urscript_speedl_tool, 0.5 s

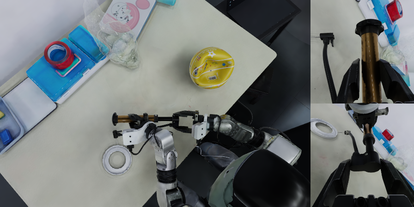R 71 835 197, -97 21 14, -1 -60 80, 47. L -95 825 202, -64 55 53, 0 -69 72, 26. Camera 977, -1 95 30, 100 1 0

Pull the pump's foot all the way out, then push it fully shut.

speedl(in_tool([-0.026, 0.000, -0.092, 0.00, 0.00, 0.00]), a=5) # right
rq_move(250) # right
speedl(in_tool([0.000, 0.002, -0.001, 0.00, 0.00, 0.00]), a=5) # left
rq_move(253) # left
